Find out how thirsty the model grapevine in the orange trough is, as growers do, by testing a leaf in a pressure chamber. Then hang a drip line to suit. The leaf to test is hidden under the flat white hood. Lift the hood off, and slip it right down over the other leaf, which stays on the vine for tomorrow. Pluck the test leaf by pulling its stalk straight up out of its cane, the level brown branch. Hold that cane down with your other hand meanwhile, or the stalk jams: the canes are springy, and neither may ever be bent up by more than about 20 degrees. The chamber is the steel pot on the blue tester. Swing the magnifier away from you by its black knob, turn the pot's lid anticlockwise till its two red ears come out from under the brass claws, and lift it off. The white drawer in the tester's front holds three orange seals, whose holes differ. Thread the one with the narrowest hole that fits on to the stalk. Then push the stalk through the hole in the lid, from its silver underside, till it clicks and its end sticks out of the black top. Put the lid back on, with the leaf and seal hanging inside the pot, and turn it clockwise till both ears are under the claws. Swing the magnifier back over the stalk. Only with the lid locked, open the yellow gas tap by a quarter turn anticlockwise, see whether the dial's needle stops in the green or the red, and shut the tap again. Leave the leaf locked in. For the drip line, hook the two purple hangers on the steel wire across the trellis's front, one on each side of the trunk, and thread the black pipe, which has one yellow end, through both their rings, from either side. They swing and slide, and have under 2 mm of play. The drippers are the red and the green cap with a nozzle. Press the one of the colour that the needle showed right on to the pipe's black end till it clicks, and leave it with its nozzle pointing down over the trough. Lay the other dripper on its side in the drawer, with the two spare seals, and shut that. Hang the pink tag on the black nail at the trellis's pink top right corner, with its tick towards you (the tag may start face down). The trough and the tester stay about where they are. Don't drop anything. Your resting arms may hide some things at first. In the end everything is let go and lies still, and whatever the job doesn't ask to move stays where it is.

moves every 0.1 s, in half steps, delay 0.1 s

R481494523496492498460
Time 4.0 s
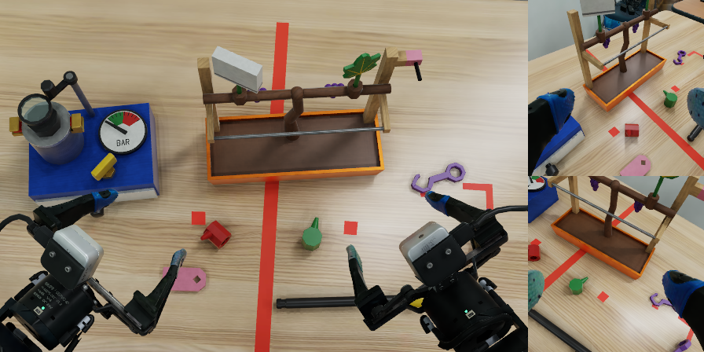C571 R529674296456542580582483554095e554646202 L465671296562524574577500436096e423643206

R460488542490482496460
R450478550492478496462e548520586
R452480550490478496481e549512594
R454488550488478495493
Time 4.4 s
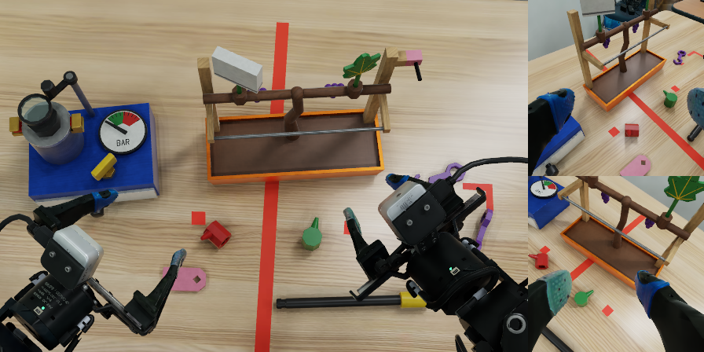C571 R522671304449547572576487563047e558650213 L465671296562524574577500436096e423643206

R458486552492482494500
R456484550492480494500
R452484550490480496500e509496602
R450482550490480496500e505488600
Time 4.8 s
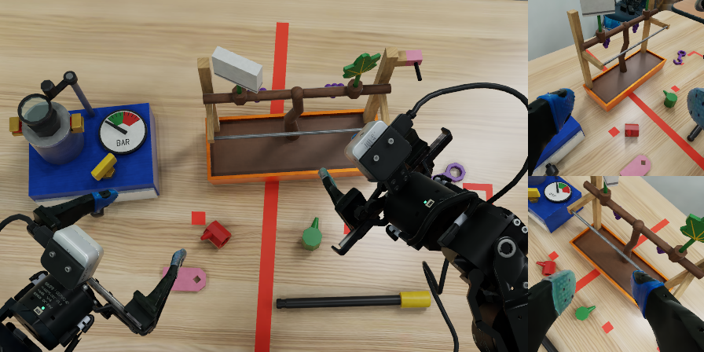C571 R513668315441554561567490574044e561653233 L465671296562524574577500436096e423643206

R454486550488480495500
R458488552490482494500
R458488546492482496500
R477494527494488496500e499476554
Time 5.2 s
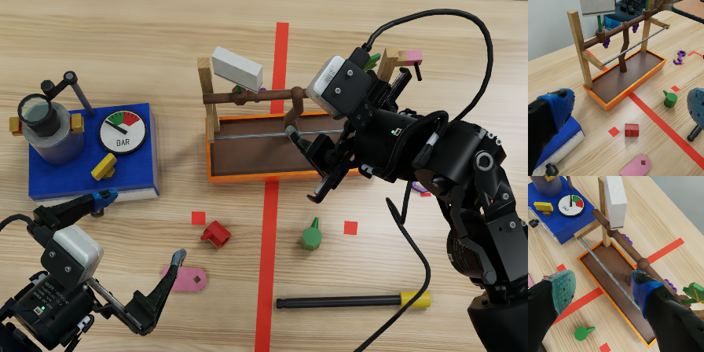C571 R504664325435559548557495582044e559650251 L465671296562524574577500436096e423643206

R483496523494490496500e504472544
R483500523494490494500
R485498523494492494500
R481498515494492496500
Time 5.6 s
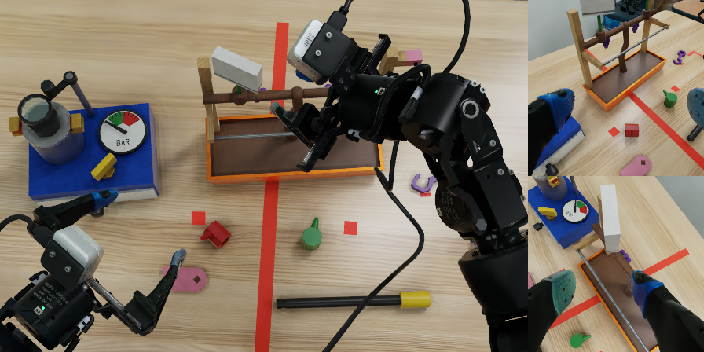C571 R500663330433562541551497586044e557646261 L465671296562524574577500436096e423643206

R489500513496494496500e501476526
R490500510496494498500e507474524
R492502510498496496500
R499502512498498496500
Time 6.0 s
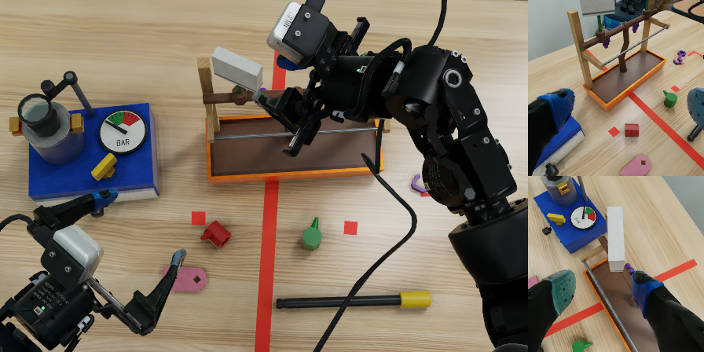C571 R496661333431563536547500588044e555643267 L465671296562524574577500436096e423643206

R494502510498496498500
R492502506498494498500
R496504502e507482512
R498504500e510484508
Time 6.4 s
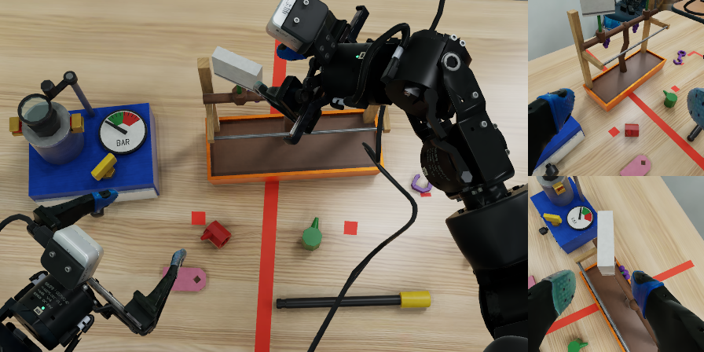C571 R495661335431563534545500589044e554641269 L465671296562524574577500436096e423643206

R504504500
R508506500
R506506500
R504504500
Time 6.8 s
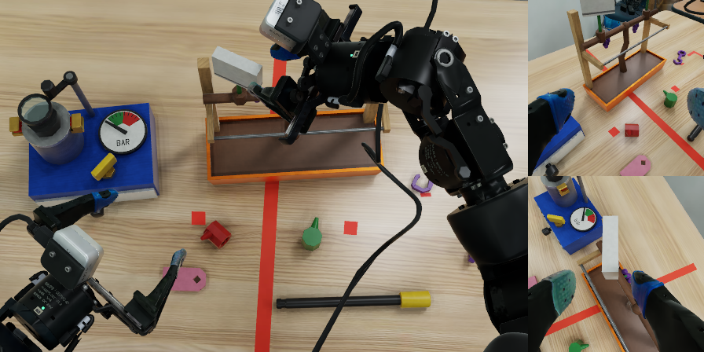C571 R494661335430564534544500590044e555640270 L465671296562524574577500436096e423643206

R502504500
hold
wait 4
R488514509
R477530519500500498500
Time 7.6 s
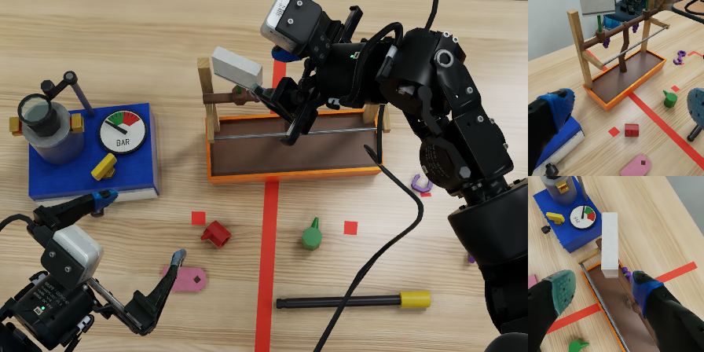C571 R495662335431564534545500590044e555640270 L465671296562524574577500436096e422643206

R471532515
R470524509 Le480488507
R484512505500498500460e496490510 Le480488507
R492504500500498500460e504490506 L502502496
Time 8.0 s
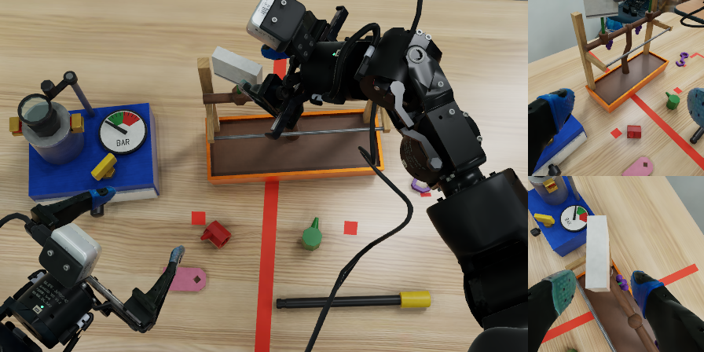C571 R491667338432565534545500589036e551640272 L464671297562523575577501436096e421642206

R496498500502500500472
R502500500500502498487
R500500498500500500487
R498500498500498500487
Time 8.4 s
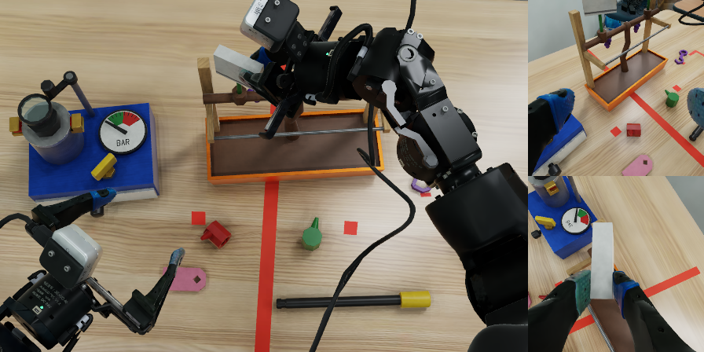C571 R490667339432565534545500589014e551639273 L464671296562524575577501436096e420642207

R500470498 L510490502504514500460
R502440498 L522482503510528502460
R500448504 L512486505510520504461
R500446506 L510488506510520504480e458484540
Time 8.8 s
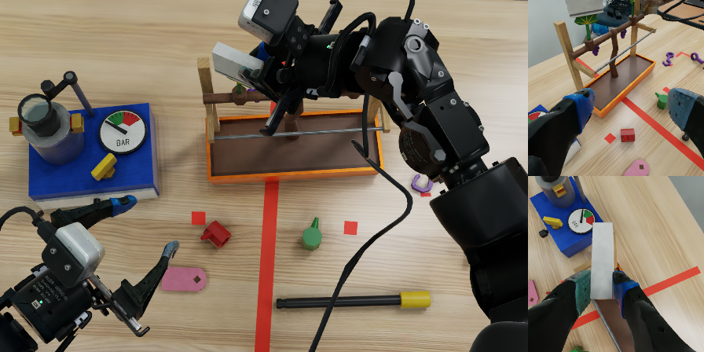C571 R490662338432565533544500590014e552637274 L467669296570521569570502428056e417641210

R502440500 L516486503510530506493e447478557
R509456476506496500490e532482492 L512488505512532505500
R518488449512490499490e550498468 L510490506512528503500
R519518443508488496490 L506496506508520504500e472484545
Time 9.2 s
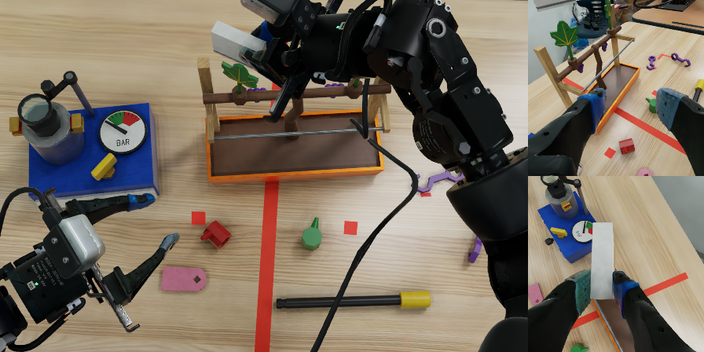C571 R491652335431564534543497590014e556634274 L470666296582518555554509416043e410639219

R509526439508484498490 L504494506508520504500e468478550
R507528436512482497490 L502498504510524504500
R511532439510484496490 L500498506510522504500
R509530439512484497490 L498502508508520504500e486490543
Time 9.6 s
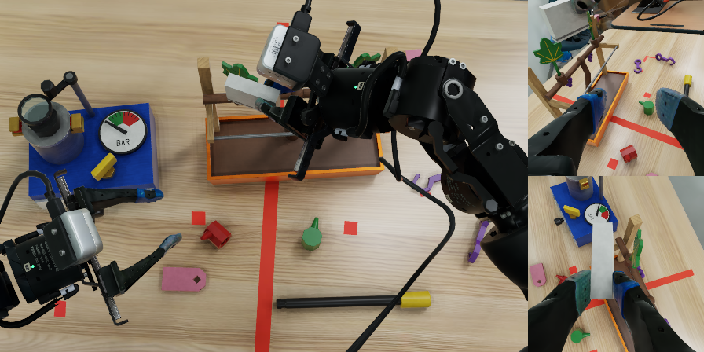C571 R494658324430563532533490594014e564636265 L472665296589515542540514410043e406637227

R509528435514482497490e540492454 L498500508510522504500e484486549
R509530437510482498490e538486460 L496504506510522506500
R509532439510482496490 L498502506508522504500
R509536435512482497490 L498502508510522504500
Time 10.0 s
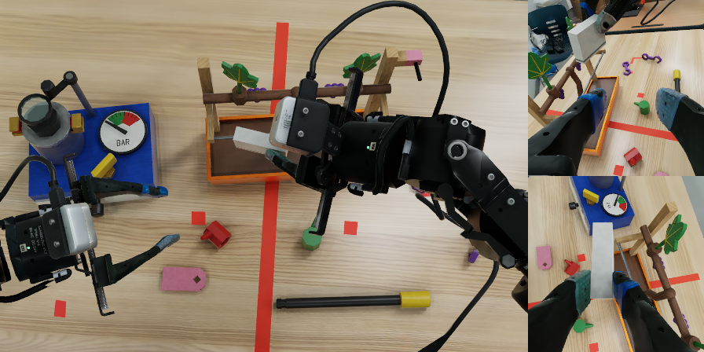C571 R497663313427562530522480595014e571635256 L472666296595515528524520405043e405636235

R507536438508484498490 L498500510510520504500e496494540
R507536438508484498490 L514504507508518502500e500498542
R505536440512482497490e523476471 L526512503508518504500
R507536442510484496490e521474477 L528510503510516502500
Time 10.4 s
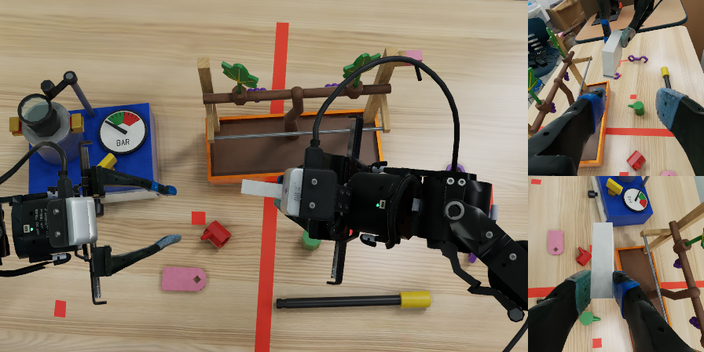C571 R499671301425561527511471595014e575634248 L474667296598515514510526404043e405637242

R504520468504492498490 L518502505506510500500
R500502492 L518506505504506502500e503498526
R498500498 L526512503504508502500e505500528
L526512501504508502500
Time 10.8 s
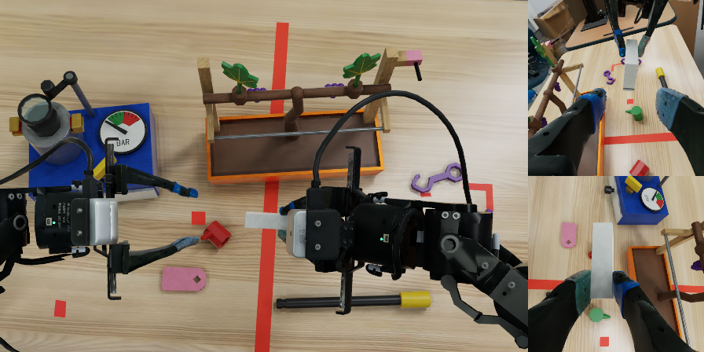C571 R499674295425561525505468595014e577631246 L479669296599515506502529404043e407639246

Re504486508 L522508503504504502500
Re504484510 L516506503504504502500
L514506503e501492522
L512506505502502502500e499486526
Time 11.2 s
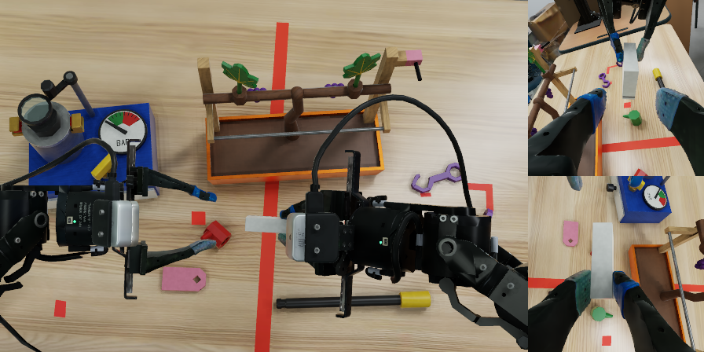C571 R499675295425562524505468595015e578630246 L484671295599515503498530405043e409640249

L510506504502504502500
L508506506504502504500
L508504506
L506502504
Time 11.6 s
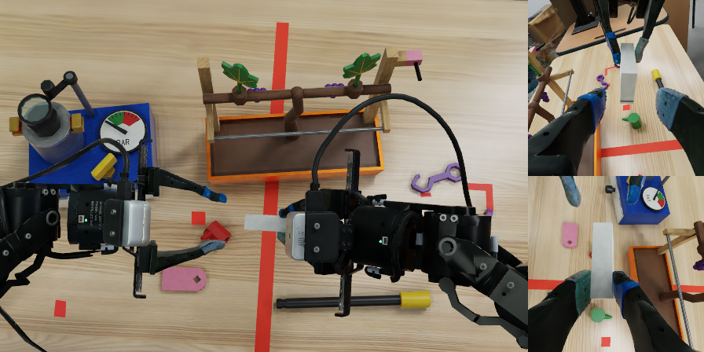C571 R499674295425561525505468595015e578630246 L486672295599516501496530405043e409639252

Le499490512
L500500504e497488512
L498500504
L496498504
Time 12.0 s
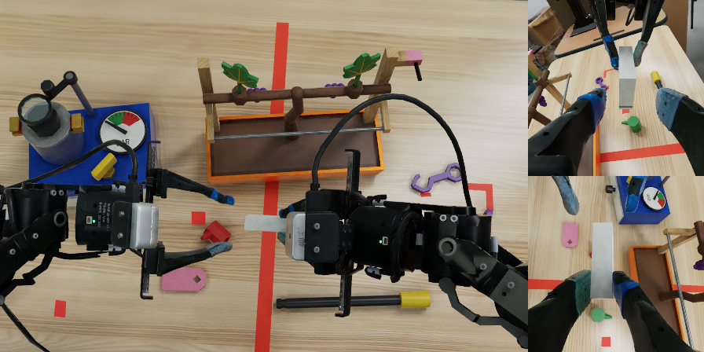C571 R499674295425561525505468595015e578630247 L488672295599515500495531405043e409639254

L496498506
L498500504
hold
hold
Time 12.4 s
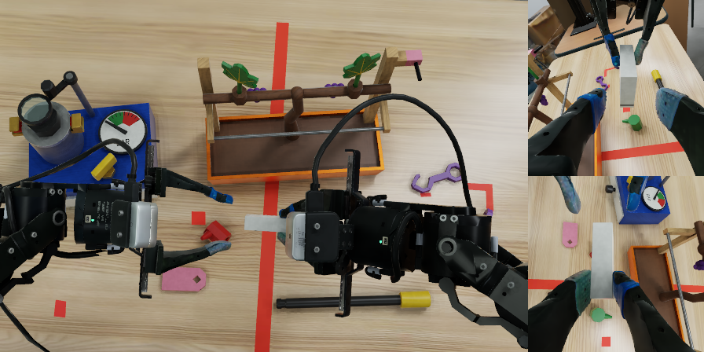C571 R499674295425561525505468595015e578630247 L487672295599516500495532405043e409638254

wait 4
L512504499500502498500
L524506499
L528506499
L524504499498504498500
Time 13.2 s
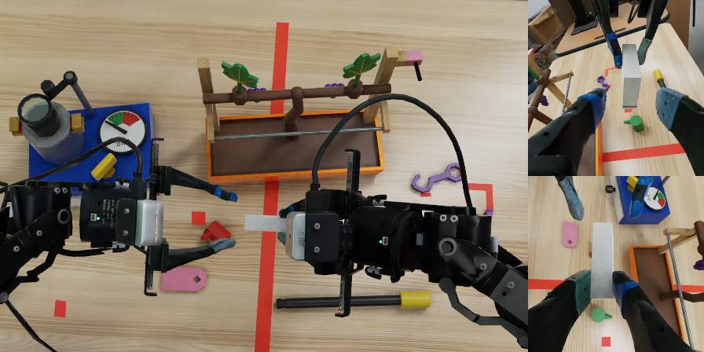C571 R499674295425561525505468595015e578630247 L489673296599516501496532405043e410639255

L514502499e503492520
L510502500e499486520
L512504497
L514504499
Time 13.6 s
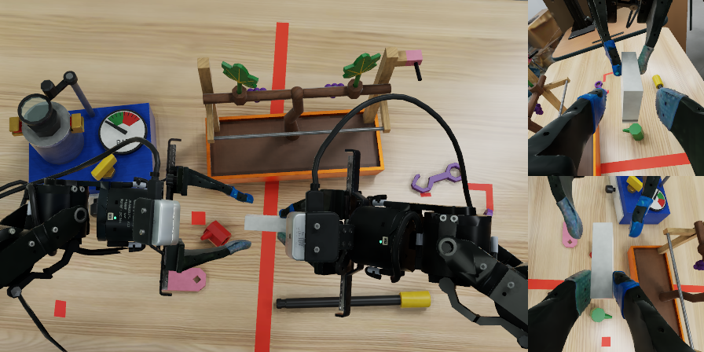C571 R499674295425561525505468595015e578630247 L493673296599515499494531405043e411639258

L516504499
L516502499
L510500500500500500460
L504500500500500500460
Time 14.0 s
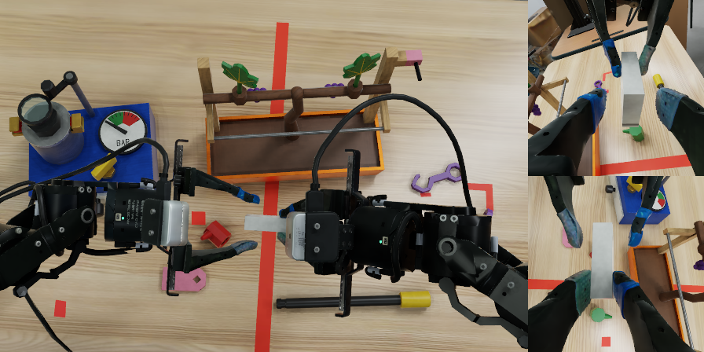C571 R499674295425561525505468595015e578630247 L495674296599516499494531405035e412640258

L502498498500500500473
L502498498500500500486
L504498498500500498486
L504498498500500498486
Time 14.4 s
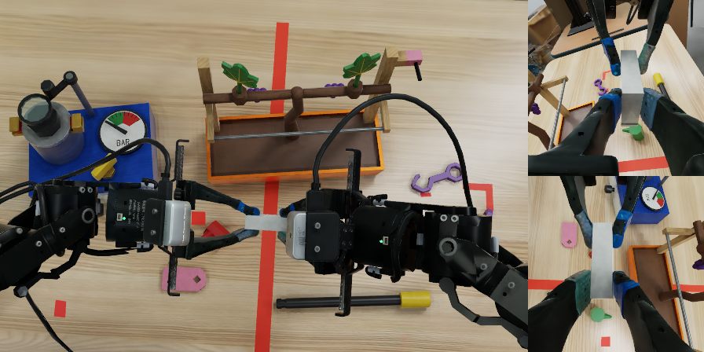C571 R499674295425561525506468595015e578630247 L495674296599517499494531405015e412640258

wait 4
R500502500500498500516
R500502500500498500516
R500500500500500500512
R502500502
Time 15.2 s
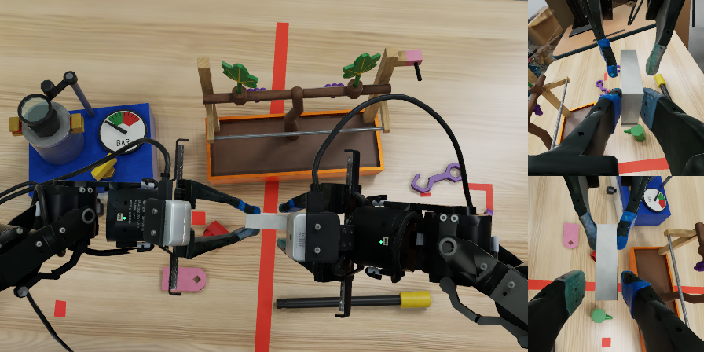C571 R499674295424561524505468595028e578629246 L495674296599516500495532405015e412640258

R502500502
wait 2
R522480493
R543460488
R532468492
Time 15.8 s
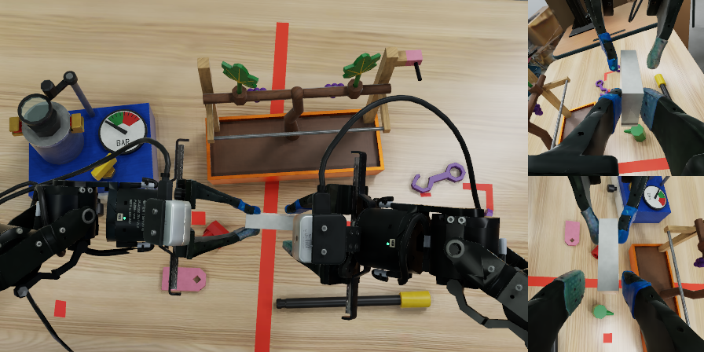C571 R502673294425561524505469595029e579628245 L495674296599516500495532405015e412639258

R508484500 L476482505498498500490
R498494498 L452464508496494502490
R498496500 L442456511496490502490
R498496500 L459450522494488502490
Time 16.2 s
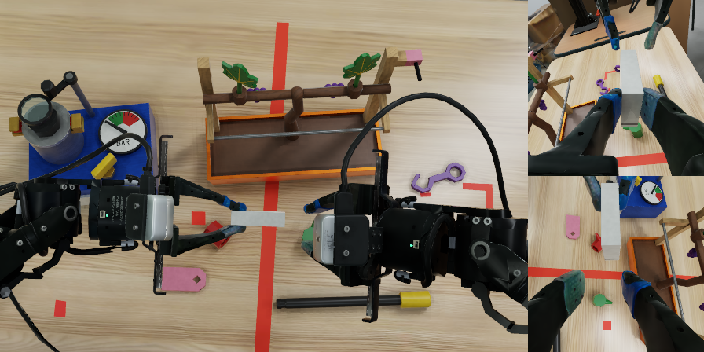C571 R506670293426562525505468595029e581624242 L490670297599516502497529404015e409636257

R500496500 L474446533490484502490e478456499
L500450548490482502490e491470514
L523462551490484504490
L532468540492488500490
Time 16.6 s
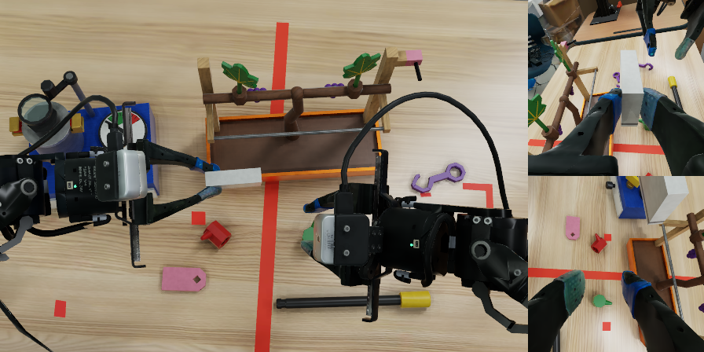C571 R505670293425562525505468595029e581624242 L485661305597519514510521403015e405630257

L532468544492486500490
L533468554490482502490
L533464554492484502490
L535464554492484502490
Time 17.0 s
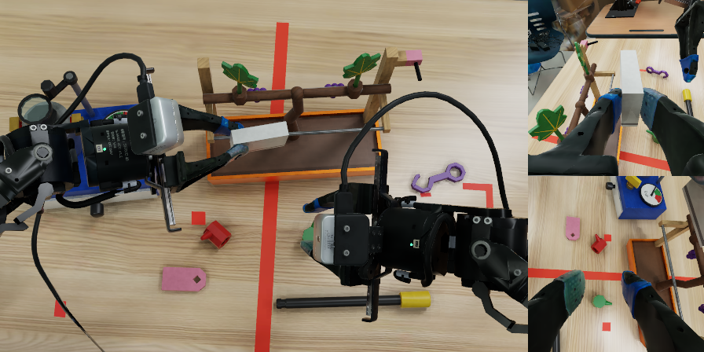C571 R505670293425561525505468595029e581624242 L492656314595523523520512403015e409631262

L535464558490482502490
L533466556492482502490
L533470556492484502490
L539472558492484500490
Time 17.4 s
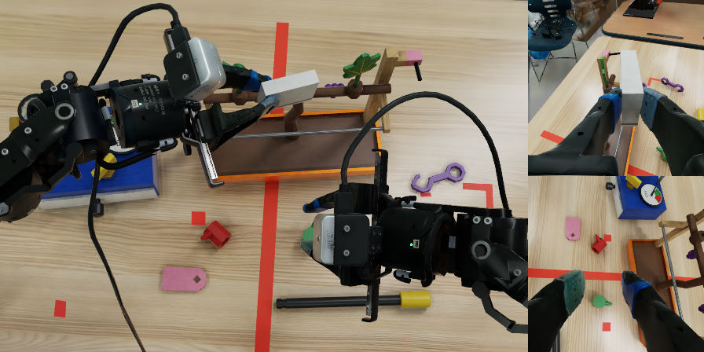C571 R505670293425561525505468595029e581624242 L499650325591527532532505405015e414632270

L537474552494484500490
L542488546494488502490
L550500544496490502490
L548504536496494502490
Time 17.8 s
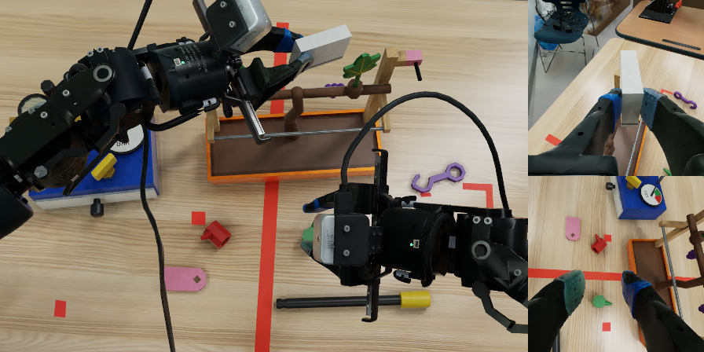C571 R505670293425561525505468595029e581624242 L508647335587529539541500409015e423632277

L539516526
L533520522500496502490
L531520517
L525514513498498500490
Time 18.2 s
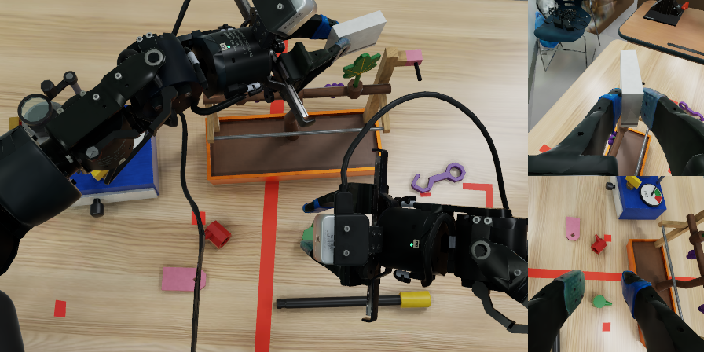C571 R505670293425561525505468595029e581624242 L517649339587530540542499409015e432633282

L519512513
L511506511
L504508508
L502510506
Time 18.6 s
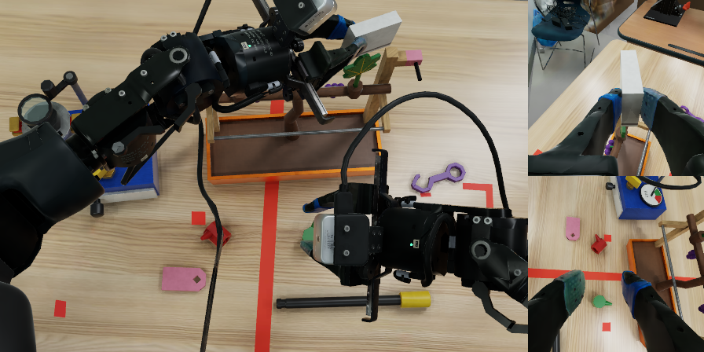C571 R505670293425561525505468595029e581624242 L521652341586531540543498410015e436634283

L504514504
L504516502
L502516502
L502516502
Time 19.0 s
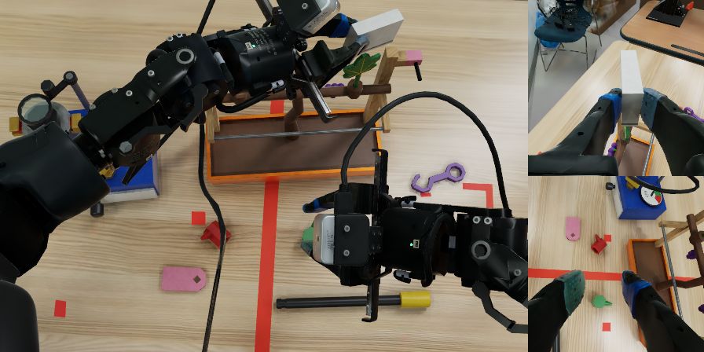C571 R505670293425561525505468595029e581624242 L522653342586530541543499410015e437634283

L502512500e508514494
L500508500e504512494
L498504500
L496502502
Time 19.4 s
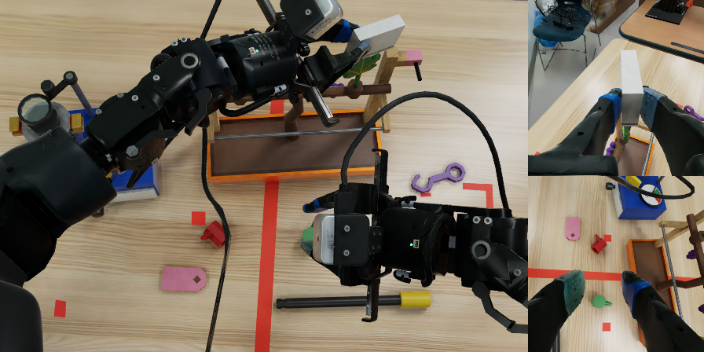C571 R505670293425561525505468595029e581624242 L522655342586531541543499410015e438636283

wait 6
L496504500
L492508500
L492510500498500500490
L494508502
L498508500498502500490
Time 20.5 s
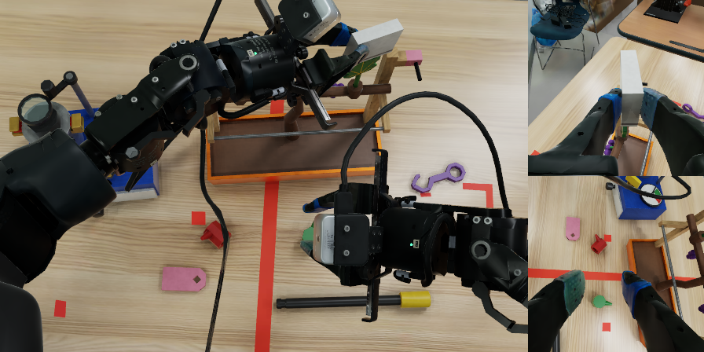C571 R505670293425561525505468595029e581624242 L522656341586531540542498409015e438636283

L504508498
L504508500
L504510500
L504512500
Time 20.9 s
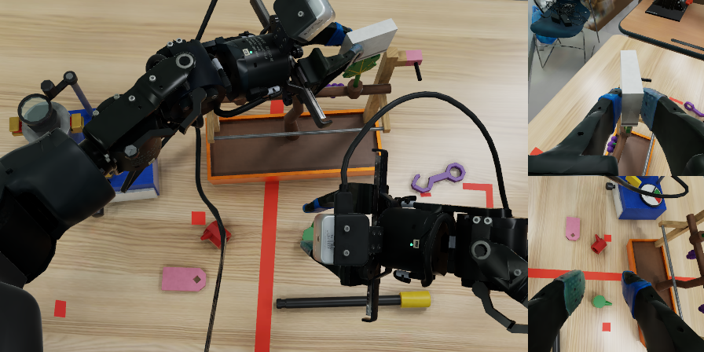C571 R505670293425561525505468595029e581624242 L521658342586531540543497410015e438637283

L506516498
L498512498
L494508494
L494504496
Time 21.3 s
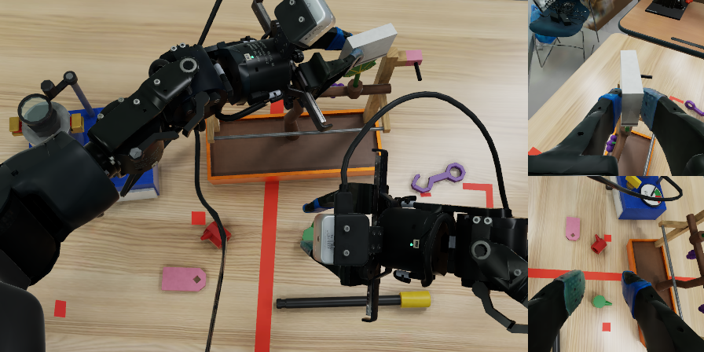C571 R505670293425561525505468595029e581624242 L521660342586531540543497410015e439637282

L500508496
L504512496
L504512496
L502508498
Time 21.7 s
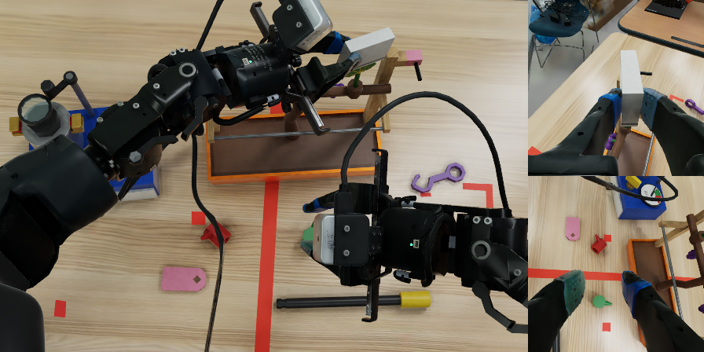C571 R505670293425561525505468595029e581624242 L521661342586531540542497410015e439638282

hold
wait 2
L500508498504500494490
L500514498505502488490
L498524496503502488490
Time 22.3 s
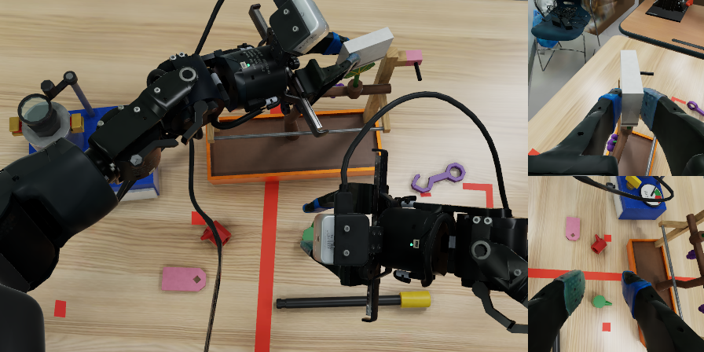C571 R505670293425561525505468595029e581624242 L521662342587527540542498409015e439639281

L498514500502500494490
L500512498502500494490
L500508498504502490490
L500518496502502490490
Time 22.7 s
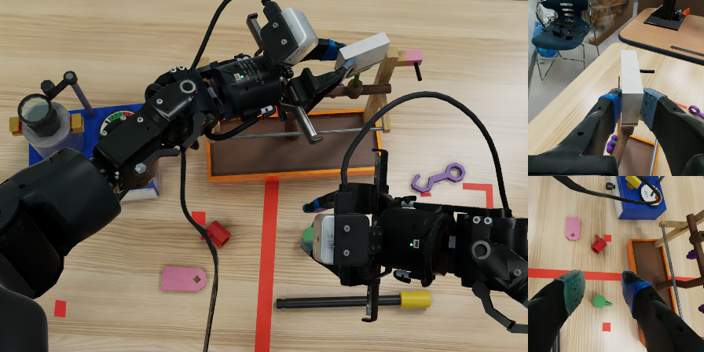C571 R505670293425561525505468595029e581624242 L520665342589520540542498409015e440641280

L498516500502500492490
L500510498502500496528
L500504498500500498528
L500500500500500498521
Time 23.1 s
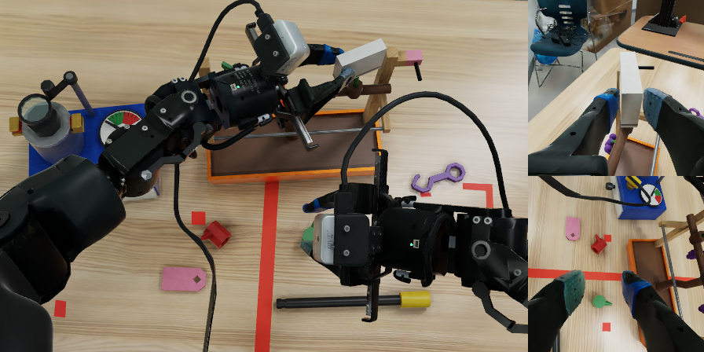C571 R505670293425561525505468595029e581624242 L520667341590516540541497409030e441642279

hold
hold
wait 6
R493498528492512504494 L476496491
R487498559486522509494 L451494484500498502500
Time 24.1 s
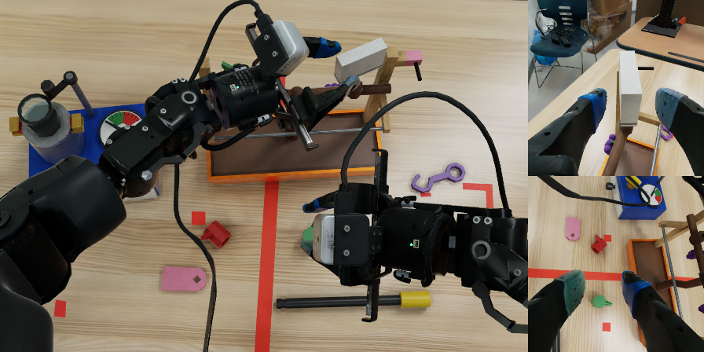C571 R505670294425561525507470595028e581625243 L520667341591515540541497409042e440642279

R486494577486524509500 L441482489
R486492579486524507500 L450464494
R491492559492518504500 L468464498502500498500
R493492552494516504500 L457460516504496500460
